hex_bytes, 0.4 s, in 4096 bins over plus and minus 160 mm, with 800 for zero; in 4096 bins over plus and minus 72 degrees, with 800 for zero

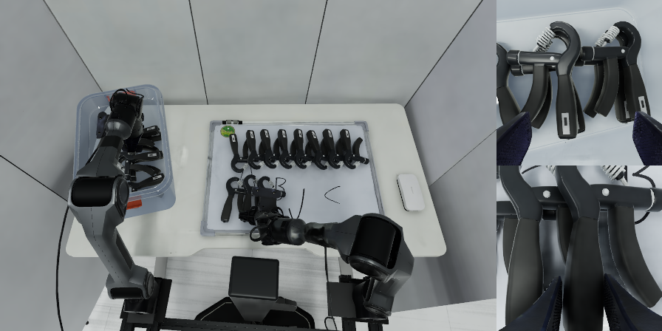R 30 901 320, -6 87 49, 99 11 -8, 30. L -368 797 526, -28 94 18, -6 -20 98, 76. Camera 961, -1 88 47, 100 1 0

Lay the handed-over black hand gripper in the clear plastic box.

94B7B95F58257AD863FFF72D8903EF6B86ED8BC287
